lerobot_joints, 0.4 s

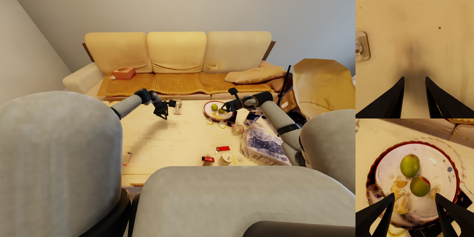R joints -13 43 -2 -107 30 57 -23, 612 -284 110, 62 28 -73, 40 -92 -1, 66. L joints -36 42 -37 -96 -13 19 -79, 546 142 86, -4 -36 -93, -99 14 -1, 33. Torso joints 280. Base. Camera 63 61 565, 69 0 -72, 0 -100 -1
{"right_j1.pos": -13.1, "right_j2.pos": 42.9, "right_j3.pos": -2.4, "right_j4.pos": -107.2, "right_j5.pos": 29.7, "right_j6.pos": 57.0, "right_j7.pos": -22.5, "right_grip.pos": 73, "left_j1.pos": -35.6, "left_j2.pos": 42.1, "left_j3.pos": -36.6, "left_j4.pos": -96.1, "left_j5.pos": -13.4, "left_j6.pos": 18.6, "left_j7.pos": -78.9, "left_grip.pos": 36, "t1.pos": 280.0, "forward.pos": 0.0, "left.pos": 0.0, "turn_left.pos": 0.0}

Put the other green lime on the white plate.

{"right_j1.pos": -7.5, "right_j2.pos": 49.3, "right_j3.pos": 5.5, "right_j4.pos": -117.2, "right_j5.pos": 36.0, "right_j6.pos": 62.2, "right_j7.pos": -22.0, "right_grip.pos": 75, "left_j1.pos": -35.6, "left_j2.pos": 42.1, "left_j3.pos": -36.6, "left_j4.pos": -96.1, "left_j5.pos": -13.4, "left_j6.pos": 18.6, "left_j7.pos": -78.9, "left_grip.pos": 38, "t1.pos": 280.0, "forward.pos": 0.0, "left.pos": 0.0, "turn_left.pos": -0.1}
